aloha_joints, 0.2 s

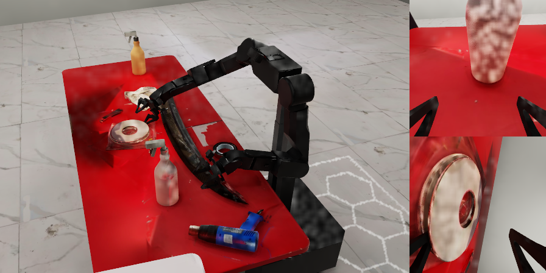R joints -28 50 35 -72 42 12 -22, 550 -369 65, 80 43 -41, 37 19 91, 100. L joints -3 -6 2 112 5 0 -42, 441 238 91, 93 1 -38, 0 -100 -3, 99. Camera 875 1481 1208, -29 -77 -56, -94 35 0
[-0.044, -0.105, 0.037, 1.953, 0.083, 0.006, -0.727, 0.99, -0.484, 0.874, 0.613, -1.263, 0.728, 0.216, -0.378, 1.00]

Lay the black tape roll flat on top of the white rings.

[-0.044, -0.105, 0.037, 1.953, 0.083, 0.006, -0.727, 0.99, -0.439, 0.972, 0.596, -1.368, 0.678, 0.264, -0.357, 1.00]
